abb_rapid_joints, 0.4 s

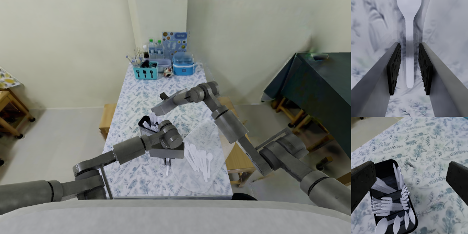R joints 154 -102 -123 -46 35 61 -12, 675 86 249, 51 51 -70, 71 -71 0, 79. L joints -118 -110 150 -56 -16 87 -57, 468 42 25, 0 0 -100, -5 -100 0, 19. Torso joints 359. Base. Head 0 49. Camera 61 2 868, 66 0 -76, 1 -100 0
T_ROB_R: MoveAbsJ [154.0,-102.1,-123.4,-45.9,35.0,61.1,-12.4], vmax, fine, tool0;
T_ROB_R: g_MoveTo 78.9;
T_ROB_L: MoveAbsJ [-118.3,-109.8,150.3,-56.1,-15.7,86.9,-57.2], vmax, fine, tool0;
T_ROB_L: g_MoveTo 19.3;
Set_torso [359.3];
Set_base [0.0,0.0,0.0];
Set_head [0.0,48.7];

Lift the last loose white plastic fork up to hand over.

T_ROB_R: g_MoveTo 80.1;
T_ROB_L: MoveAbsJ [-118.1,-109.5,150.3,-55.1,-15.4,85.7,-57.7], vmax, fine, tool0;
T_ROB_L: g_MoveTo 18.9;
Set_head [0.0,48.6];
